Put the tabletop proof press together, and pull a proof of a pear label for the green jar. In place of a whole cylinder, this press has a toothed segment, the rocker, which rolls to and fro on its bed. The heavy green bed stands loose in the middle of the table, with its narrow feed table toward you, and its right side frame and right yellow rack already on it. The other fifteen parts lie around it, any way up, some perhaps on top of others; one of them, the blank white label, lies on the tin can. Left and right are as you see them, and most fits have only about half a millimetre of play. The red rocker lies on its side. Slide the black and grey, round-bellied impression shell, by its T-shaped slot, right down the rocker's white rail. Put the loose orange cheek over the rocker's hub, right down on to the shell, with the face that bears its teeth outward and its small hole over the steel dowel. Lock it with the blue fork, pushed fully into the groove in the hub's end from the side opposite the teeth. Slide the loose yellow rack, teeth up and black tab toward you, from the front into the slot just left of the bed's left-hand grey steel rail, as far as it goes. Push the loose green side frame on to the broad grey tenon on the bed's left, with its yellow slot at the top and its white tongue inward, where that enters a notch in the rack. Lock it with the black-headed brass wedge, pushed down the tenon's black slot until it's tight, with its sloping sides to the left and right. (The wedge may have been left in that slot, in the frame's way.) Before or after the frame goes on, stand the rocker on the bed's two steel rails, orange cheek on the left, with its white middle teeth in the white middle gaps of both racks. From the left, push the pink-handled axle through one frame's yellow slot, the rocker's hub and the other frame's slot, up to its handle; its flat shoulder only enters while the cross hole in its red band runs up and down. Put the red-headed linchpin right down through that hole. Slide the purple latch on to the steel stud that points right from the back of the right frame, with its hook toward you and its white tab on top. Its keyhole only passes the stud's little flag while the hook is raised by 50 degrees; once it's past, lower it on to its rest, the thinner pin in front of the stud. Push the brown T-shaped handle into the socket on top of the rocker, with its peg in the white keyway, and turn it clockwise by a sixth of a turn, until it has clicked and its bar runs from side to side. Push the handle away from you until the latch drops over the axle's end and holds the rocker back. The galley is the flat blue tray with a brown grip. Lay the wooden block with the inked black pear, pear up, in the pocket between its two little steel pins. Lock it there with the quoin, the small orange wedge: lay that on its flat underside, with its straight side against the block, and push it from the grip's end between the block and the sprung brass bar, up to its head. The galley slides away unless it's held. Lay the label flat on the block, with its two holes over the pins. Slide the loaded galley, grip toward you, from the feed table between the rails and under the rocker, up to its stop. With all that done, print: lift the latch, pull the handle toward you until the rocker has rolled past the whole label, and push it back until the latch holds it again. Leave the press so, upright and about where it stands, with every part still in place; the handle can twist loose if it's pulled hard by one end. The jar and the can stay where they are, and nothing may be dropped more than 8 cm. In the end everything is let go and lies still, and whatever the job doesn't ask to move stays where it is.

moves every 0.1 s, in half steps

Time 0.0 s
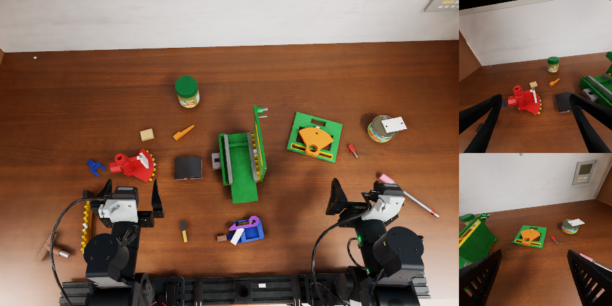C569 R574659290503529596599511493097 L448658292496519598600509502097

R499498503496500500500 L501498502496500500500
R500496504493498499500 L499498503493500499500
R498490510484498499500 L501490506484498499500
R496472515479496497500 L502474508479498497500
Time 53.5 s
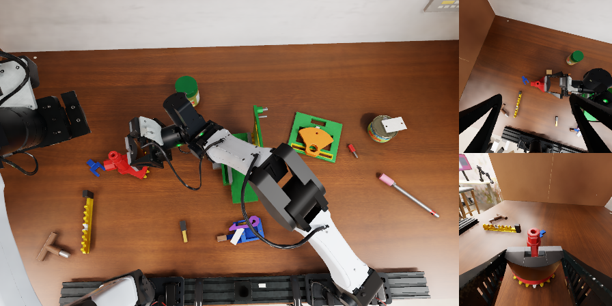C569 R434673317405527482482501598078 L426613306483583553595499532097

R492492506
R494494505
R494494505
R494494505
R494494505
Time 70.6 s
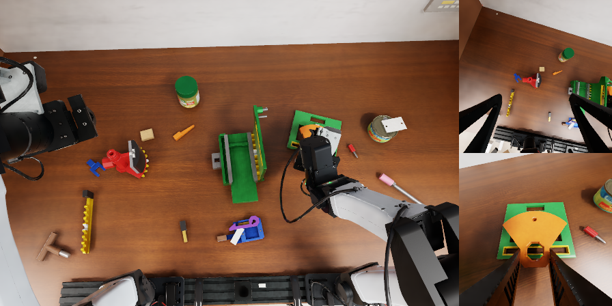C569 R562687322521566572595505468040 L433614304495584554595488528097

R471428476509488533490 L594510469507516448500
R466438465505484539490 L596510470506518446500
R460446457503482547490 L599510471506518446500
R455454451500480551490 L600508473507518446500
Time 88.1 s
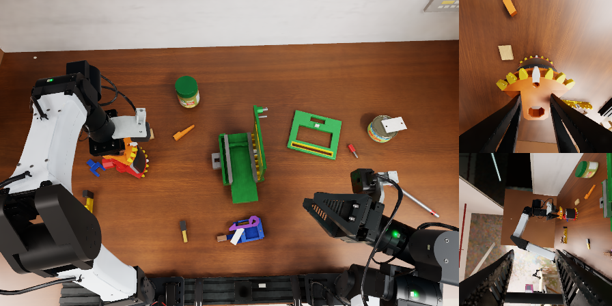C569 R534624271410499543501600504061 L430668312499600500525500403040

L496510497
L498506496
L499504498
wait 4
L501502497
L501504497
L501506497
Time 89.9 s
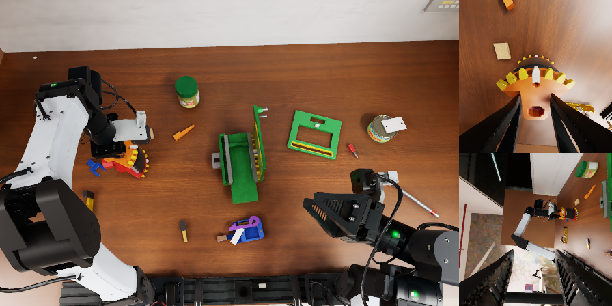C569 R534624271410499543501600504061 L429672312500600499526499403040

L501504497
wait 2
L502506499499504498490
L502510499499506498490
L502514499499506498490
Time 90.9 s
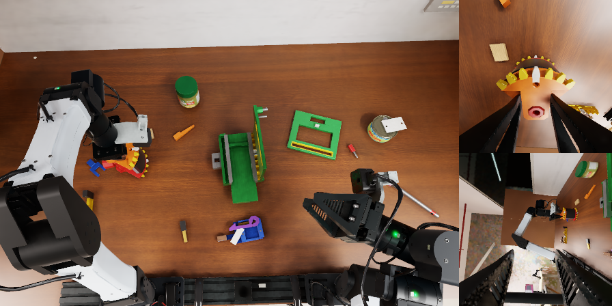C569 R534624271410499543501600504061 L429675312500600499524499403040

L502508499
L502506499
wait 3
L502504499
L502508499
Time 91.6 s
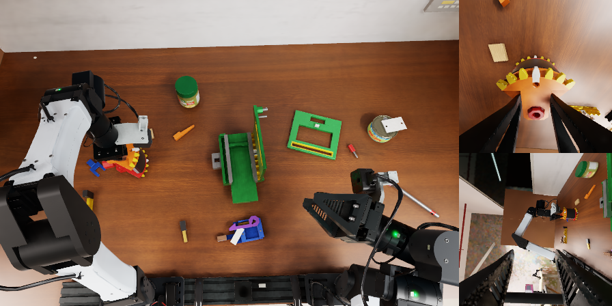C569 R534624271410499543501600504061 L429676312500600499523499403040

L502510499
L500510500
L502506499
L502504499
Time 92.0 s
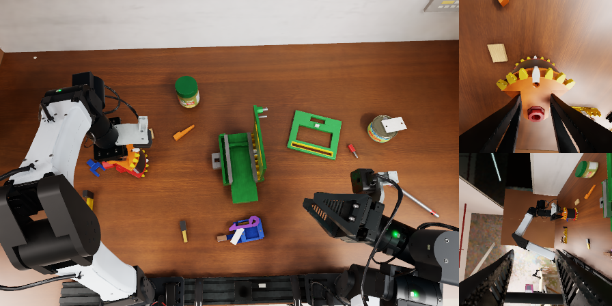C569 R534624271410499543501600504061 L429676312500600499523499403040

L502504499
L502504499
L502504499
L502504499
L502504499
hold
L502504499
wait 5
L502504499
L502504499498500501518
L502504499498500501518
L500504500498500501516
hold
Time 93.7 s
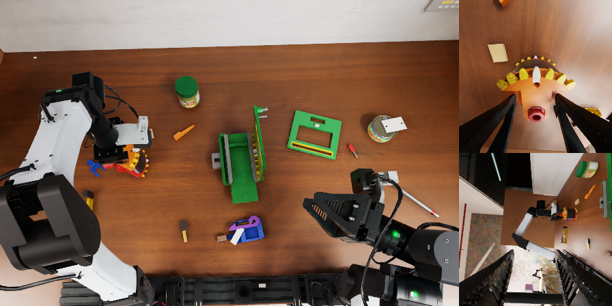C569 R534624271410499543501600504061 L429676312500600499523499403056

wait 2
L502498499
L500494500500500500500
L500482500505500502500
L499468503508500503500
L499452503512498503500
L497434504518496505500
L494424505522488505500
L489418505525480506500
L483430506520466504500
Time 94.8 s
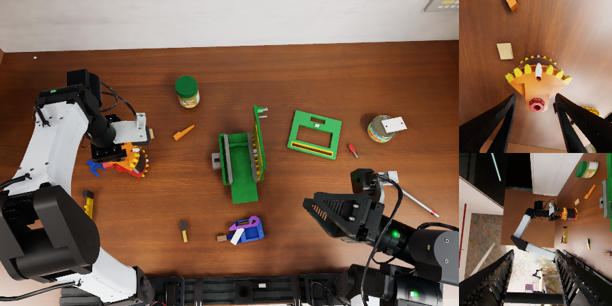C569 R534624271410499543501600504061 L429672312499600504528504404056

L478444504514456502500
L469452506512448503500
L465450510514442502500
L464452513514440502500
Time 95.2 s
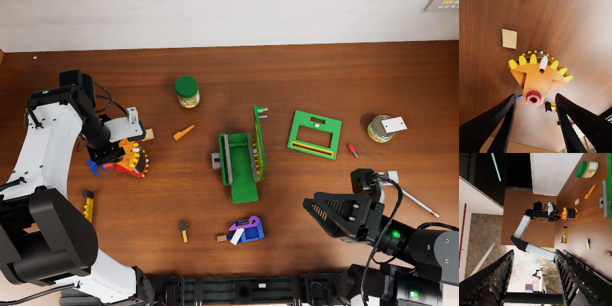C569 R534624271410499543501600504061 L426671311499600504549504413056

L465454514512440503500
L465456514512440503500
L465460514510440502500
L464466513510438502500
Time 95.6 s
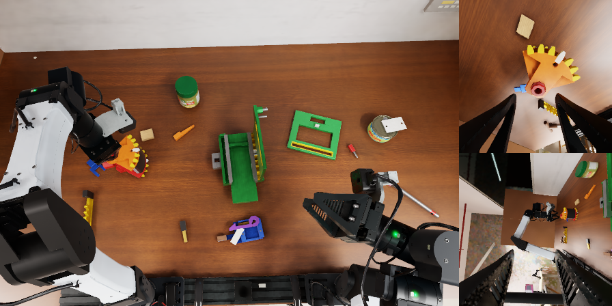C569 R534624271410499543501600504061 L423669312498600504571504430056

L464468513508438503500
L464468513508438503500
L462466513510438502500
L461466512510440502500
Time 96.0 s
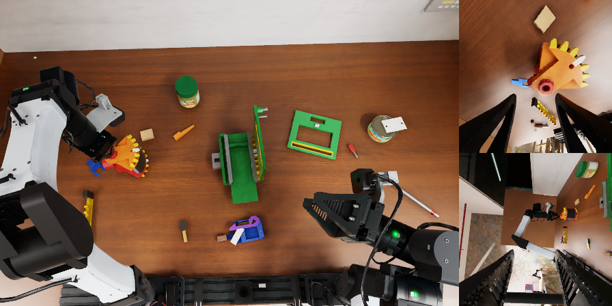C569 R534624271410499543501600504061 L420669312498600503588503453056

L461466512510440502500
L464466513507440501500
L464468513507440501500
L464468513508440503500
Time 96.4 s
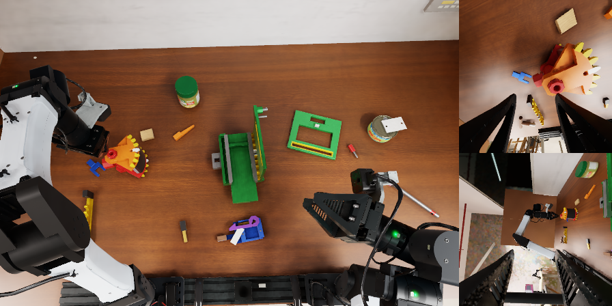C569 R534624271410499543501600504061 L417669313498600501598502479056

L464468513510438502500
L464466513510438502487
L464466513508438503487
L466468512508440503494
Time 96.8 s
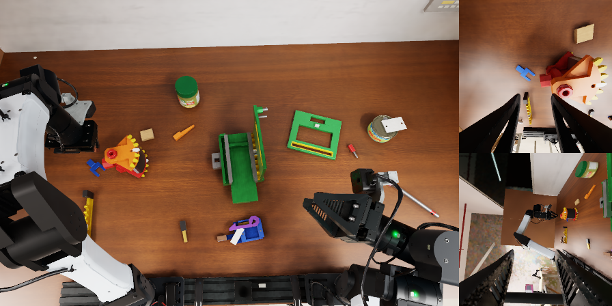C569 R534624271410499543501600504061 L413669314498600500600502508044

L466468512508440503500
L465474510510438502500
L463480511510438502500
L465492510509438500500
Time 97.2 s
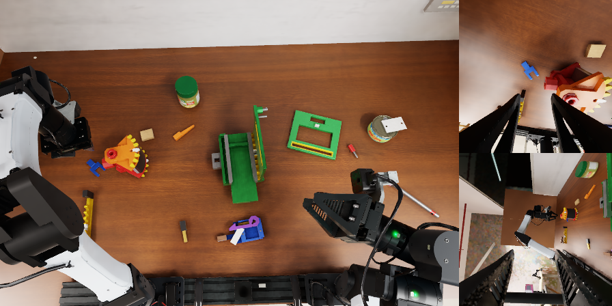C569 R534624271410499543501600504061 L409671314499600498593502536044

L466500512509440500500
L466510516509440500500
L467518514507440501500
L471528509506444499500
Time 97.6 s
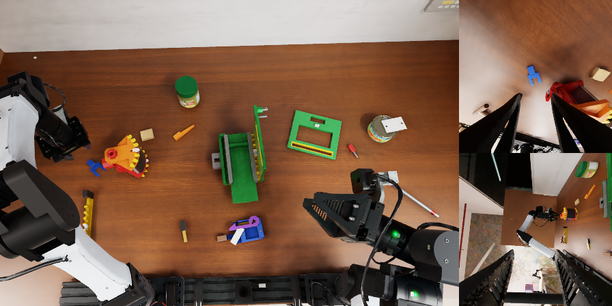C569 R534624271410499543501600504061 L404676316500600499580501560044

L476530505504450500500
L484524499504460498500
L488520497502470499500
L488514499503478501500
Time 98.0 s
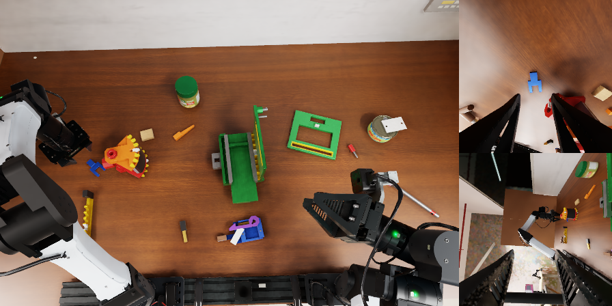C569 R534624271410499543501600504061 L402682317500600499568500573044

L489510501503482501500
L489506501503484501500
L489504501503486501500
L489504501504490503500
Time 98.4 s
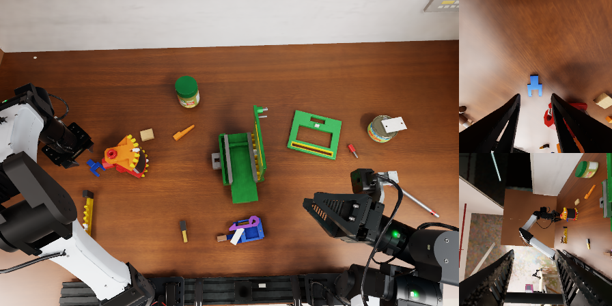C569 R534624271410499543501600504061 L402686317501600499564501577044

L491504500504492503500
L491504500503494501500
L491498500503494501500
L490494502504496503500
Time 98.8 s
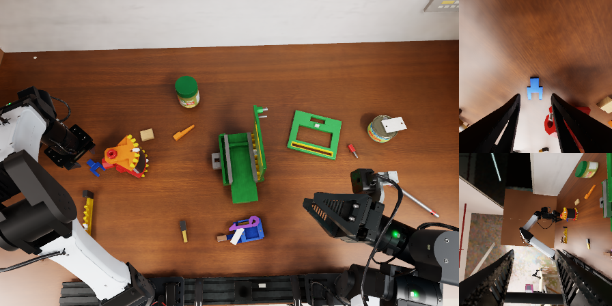C569 R534624271410499543501600504061 L402688317501600499563501578044

L490488502504496503500
L492488502504496503500
L492486502504496503500
L492486502504496503500
L492486502
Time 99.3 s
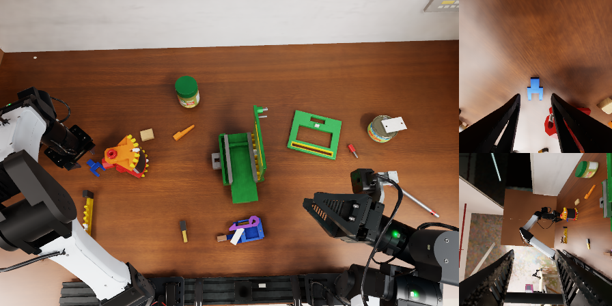C569 R534624271410499543501600504061 L401688317501600499562500578044

L493488503
L495488503
L495488504
L495488504
L497488504
L497488504
L497488504
L497488504
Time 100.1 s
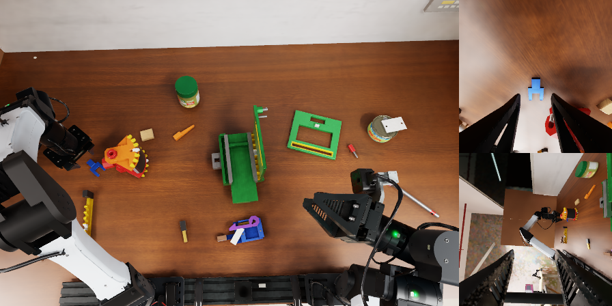C569 R534624271410499543501600504061 L401688317501600499562500579044

L498490505
L497494504
L499496503
L499498503
L499498503
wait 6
L499514503
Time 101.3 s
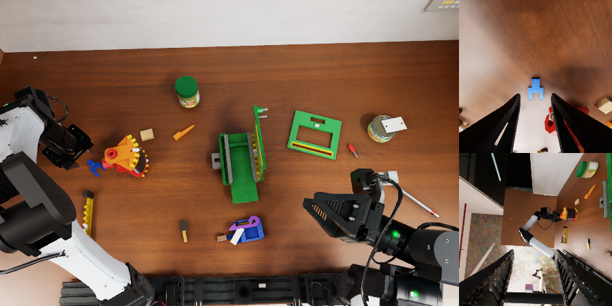C569 R534624271410499543501600504061 L401687317500600500561500579044

L496528502
L501540497
L507550486494500496500
L511556477490500494500
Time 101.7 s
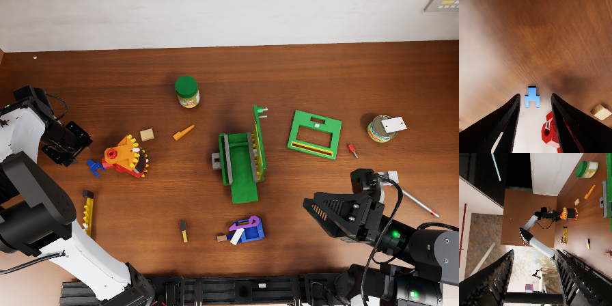C569 R534624271410499543501600504061 L399688321497600506561497579044

L512558474488500493500
L512554474488500493500
L514556473488500493500
L516560473485500492500
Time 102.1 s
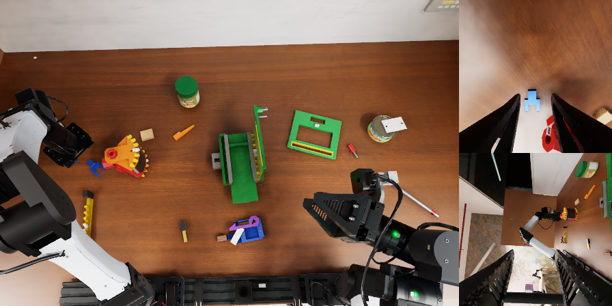C569 R534624271410499543501600504061 L398690321496600507561497579044

L515558471485500492500
L514558473485500492500
L515562471485500492500
L515560471484500490500
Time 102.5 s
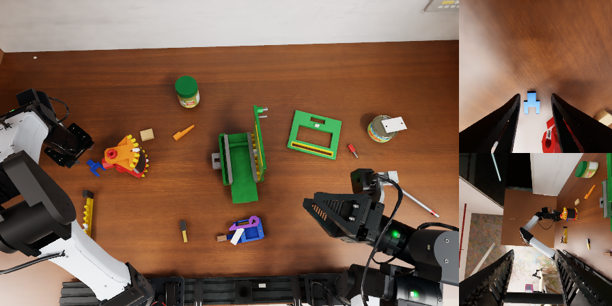C569 R534624271410499543501600504061 L398691321496600508561496579044

L517558470482500491500
L517554470484500490500
L515552471484500490500
L517552470484500490500
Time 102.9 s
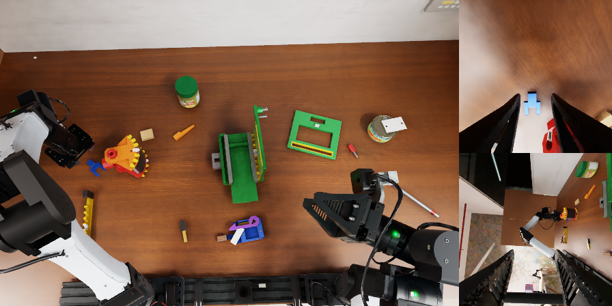C569 R534624271410499543501600504061 L398692321496600507561497579044

L515552471485500492500
L515544475486502493500
L508524485491502495500
L503508496
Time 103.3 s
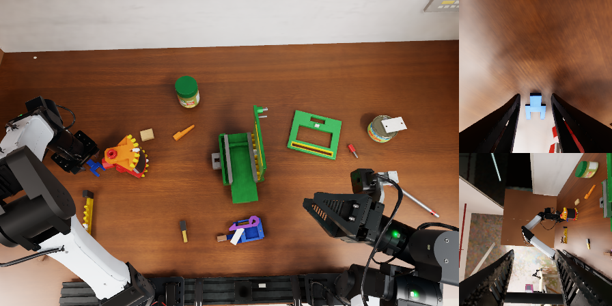C569 R534624271410499543501600504061 L400697318499600502561499579044

L503506496
L501504497
L503504496
L501504497
L501506497
L501504497
L503504496
L501504497
L502504499
L500504500
L500504500500500500460
L500504500500500500460
L504506500499500498481
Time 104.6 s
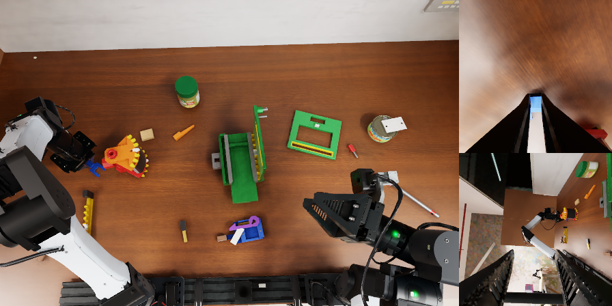C569 R534624271410499543501600504061 L399697317499600501561500579015

L505504502499500498485
L505504502501500497486
L505504502501500497486
L505504502
L505504502
L505504502
L505504502
L505504502
L505504502
L505504502
L505504502
L505504502
L505504502
L505504502
L505504502
L505504502
R492504502502498499500 L505498502
R485508505505498496500 L504494503502500499490
R468516511513498490500 L504474505
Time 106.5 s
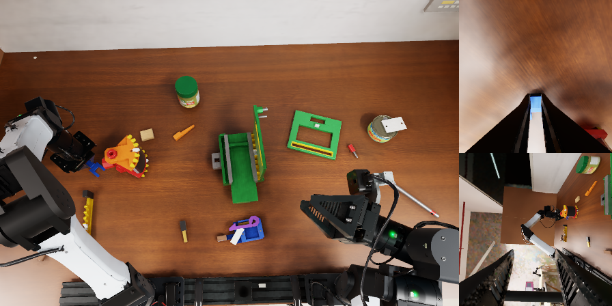C569 R532625270408500540502600504061 L399697317499600501561500579015

R456520523521500483500 L504454505505498502490
R445522533530504479500 L502426508508492503490
R443526543535510477500 L496396515512486507490
R456520543534514479500 L490388525518484509490
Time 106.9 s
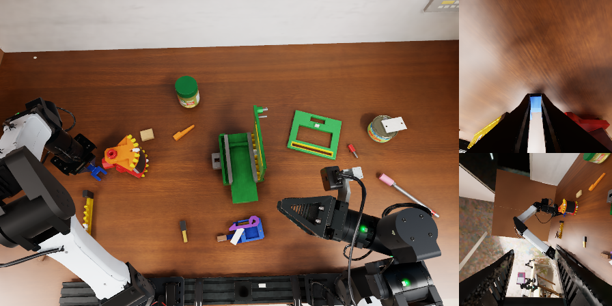C569 R522629271405504532509599514061 L402695314503600495559502581015

R454524548536516478500 L486370531522476514490
R445530548537512476500 L490362525519470513490
R451530541529510477500 L492376521519470513490
R451532541531510477500 L492392521519466513490
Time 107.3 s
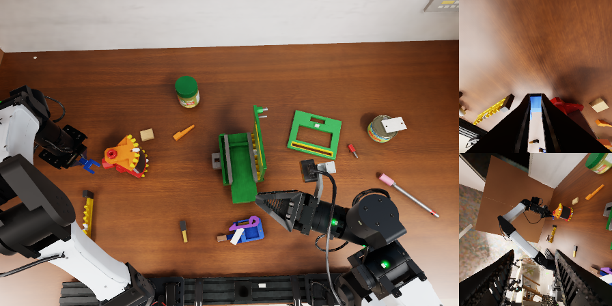C569 R512635276406510533519594527061 L401683314502600496549502587015

R443524538536508478500 L495404513517462512490
R449518533533506480500 L497414512517464512490
R446520535534506477500 L496422511517462512490
R439516535538506478500 L498428510517458512490
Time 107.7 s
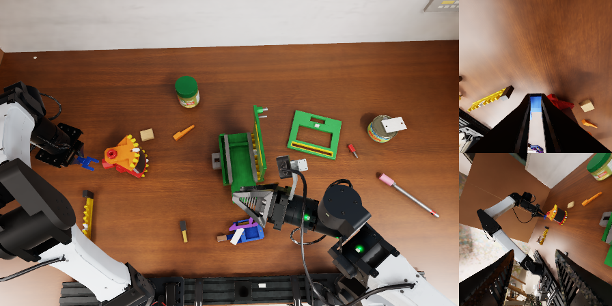C569 R502641280407517533530587539061 L401679314502600496533503594015

R446508530535504481500 L498434510516464510490
R445516533534504479500 L501438506514460511490
R437516534537502480500 L504442503513458509490
R443514529532502483500 L504444503513462509490
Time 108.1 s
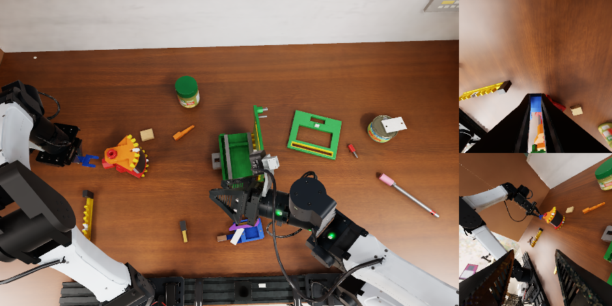C569 R492646283408522533537577552061 L401678314501600497515503599015

R443518529533500480500 L506446499511462510490
R435518531536500478500 L511450495511458508490
R439514526533500482500 L512454492508464507490
R439518526533500480500 L512458492508464507490
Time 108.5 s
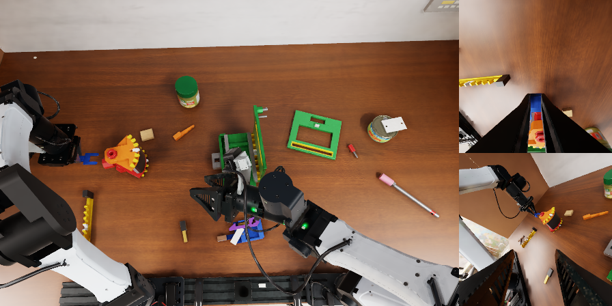C569 R483651287410528534544564563061 L401677314501600497498503600015

R434520529534498479500 L514462493508462507490
R439516526532498483500 L514462493508468507490
R439520525533498482500 L514464498510472506490
R433520527534498479500 L513466498511476508490
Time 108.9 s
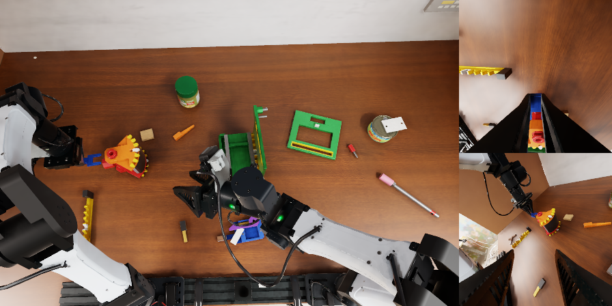C569 R473655290412532535547551572061 L403678312502600495484505599015

R439518525531498481500 L513466500511480508490
R437522525533498480500 L511466504511486508490
R432530525534498477500 L508466507512490507490
R441530521529498477500 L505466506512494507490
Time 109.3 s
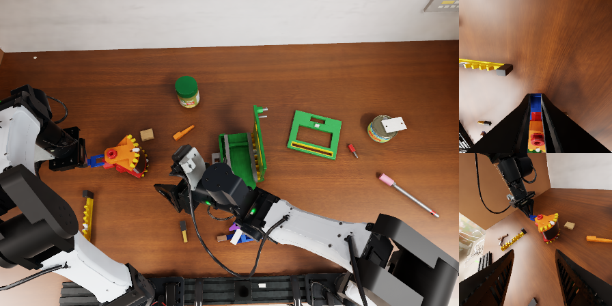C569 R462659294414535537549535580061 L404679312502600495478506597015

R441532521529498477500 L505464506512496507490
R442528523530498479500 L503462507513496509490
R441528521528498480500 L503460507513496509490
R462524513521500483500 L503458505511498508490
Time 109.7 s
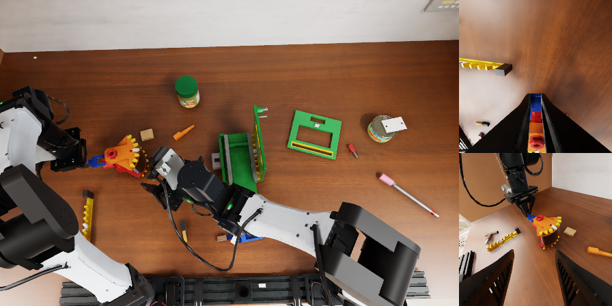C569 R453663297417539540549519585061 L404679312502600495477505597015

R468518511517500485500 L503458505511498508490
R469516510516500488500 L501462506511498508490
R467518509515500489500 L499474503507498506490
R472522507513500490500 L498488501
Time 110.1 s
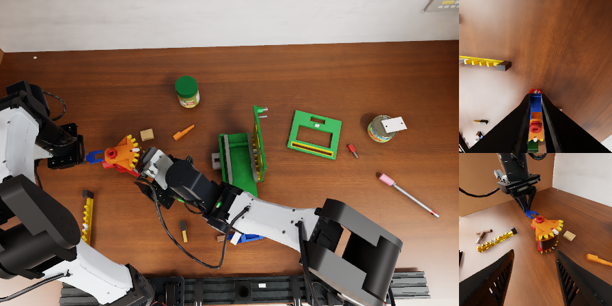C569 R449664299418540541549511586061 L405674313499600501476499597015

R476518505511500490500
R480514505509500491500
R479514503509500491500
R479514503509500491500
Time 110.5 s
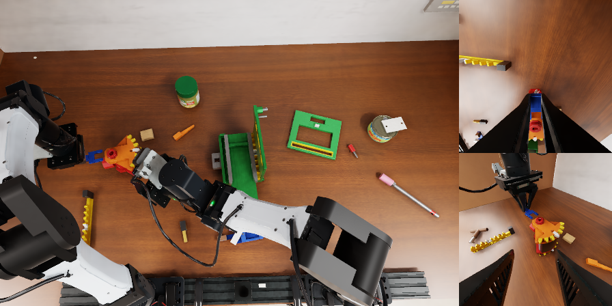C569 R446665300419541542549505587061 L405674313499600501475499597015

R477518502507500492500
R481516502506500493500
R487514502505502496500
R491510500
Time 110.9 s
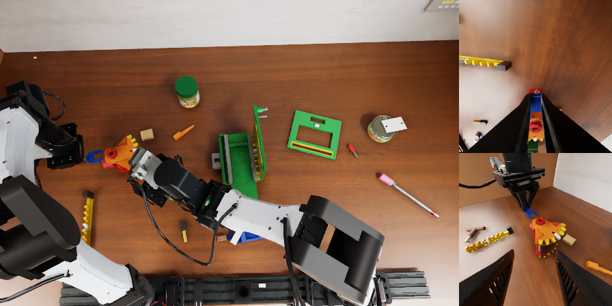C569 R445666300420542543548503588061 L405674313499600501475499597015

R492510497
R492510497
R492510497
R493506499
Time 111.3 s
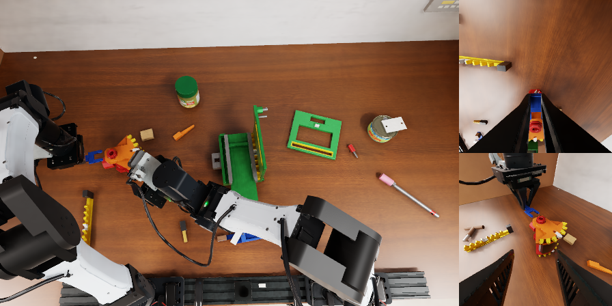C569 R444668300421543543549502587061 L404674313498600501475499597015

R496500500
R496496502
hold
hold
